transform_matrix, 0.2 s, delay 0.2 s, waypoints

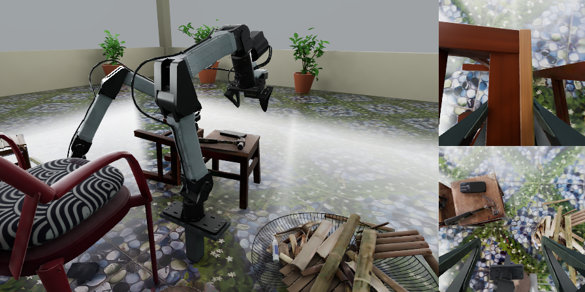R 275 -336 455, 48 1 -88, -1 -100 -2, 98. L 447 63 209, 52 10 -85, 11 -99 -5, 48. Camera -529 -705 661, 79 49 -37, 52 -85 0
right matrix: 0.880 -0.014 0.475 0.275 -0.020 -1.000 0.007 -0.336 0.475 -0.016 -0.880 0.455; gripper: 0.098
left matrix: 0.848 0.112 0.519 0.447 0.070 -0.992 0.101 0.063 0.526 -0.050 -0.849 0.209; gripper: 0.048

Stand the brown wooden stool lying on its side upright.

left matrix: 0.801 0.124 0.585 0.454 0.065 -0.990 0.121 0.066 0.595 -0.059 -0.802 0.243; gripper: 0.003
